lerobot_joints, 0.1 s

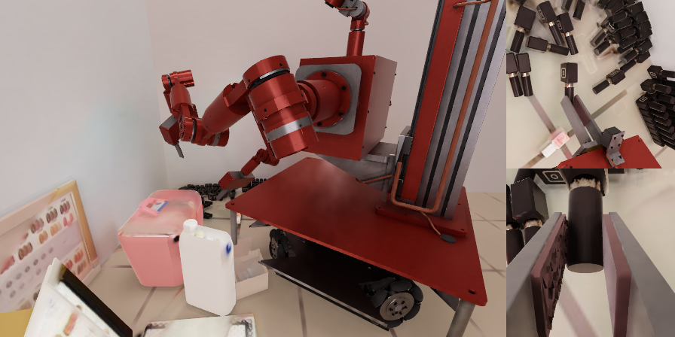R joints -21 112 105 52 31 -29 -20, 533 -16 87, 63 21 -75, 0 -96 -27, 15. L joints -152 -108 116 -56 -28 88 -46, 610 80 339, 27 -43 -86, 7 -88 47, 94. Camera -204 735 611, 55 -76 -34, -81 -59 0
{"right_j1.pos": -21.2, "right_j2.pos": 112.5, "right_j3.pos": 104.9, "right_j4.pos": 51.7, "right_j5.pos": 31.0, "right_j6.pos": -29.4, "right_j7.pos": -20.5, "right_grip.pos": 16, "left_j1.pos": -151.7, "left_j2.pos": -108.1, "left_j3.pos": 115.8, "left_j4.pos": -55.7, "left_j5.pos": -27.6, "left_j6.pos": 88.5, "left_j7.pos": -46.0, "left_grip.pos": 100}

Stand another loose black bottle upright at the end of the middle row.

{"right_j1.pos": -23.9, "right_j2.pos": 111.7, "right_j3.pos": 116.6, "right_j4.pos": 51.6, "right_j5.pos": 40.6, "right_j6.pos": -40.8, "right_j7.pos": -14.8, "right_grip.pos": 0, "left_j1.pos": -151.7, "left_j2.pos": -108.1, "left_j3.pos": 115.8, "left_j4.pos": -55.7, "left_j5.pos": -27.6, "left_j6.pos": 88.5, "left_j7.pos": -46.0, "left_grip.pos": 100}
